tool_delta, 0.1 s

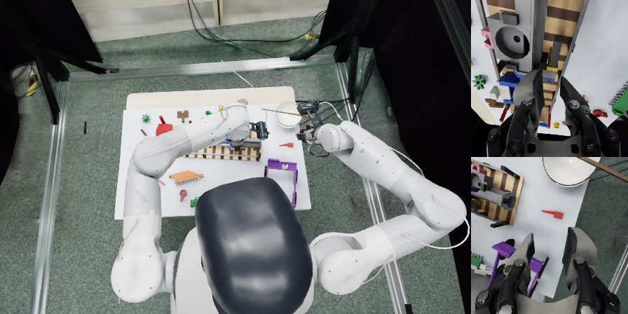R 256 1055 470, -27 85 45, 95 16 28, 37. L 6 1132 456, 0 100 5, 13 5 -99, 19. Camera 1235, 0 94 34, 100 0 0

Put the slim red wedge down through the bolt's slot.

R495502514498492483501 L476499485505505485499
